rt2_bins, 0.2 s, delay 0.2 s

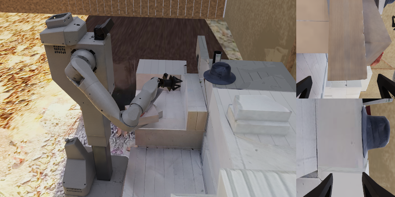R 621 155 603, 84 48 -25, 28 -1 96, 41. L 75 186 223, 99 -16 3, -2 3 100, 90. Camera 580 -1529 1608, -10 82 -56, 99 12 0

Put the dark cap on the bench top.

0 159 138 127 125 113 125 139 128 128 128 128 128 128 0
